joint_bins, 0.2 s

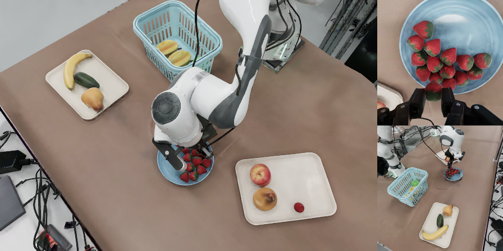R joints 14 30 -1 -100 9 115 12, 565 175 96, -27 8 -96, -4 -100 -7, 23. Camera 839 410 966, -31 -34 -89, -74 67 0

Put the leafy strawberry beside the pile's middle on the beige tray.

136 118 131 114 125 141 135 0
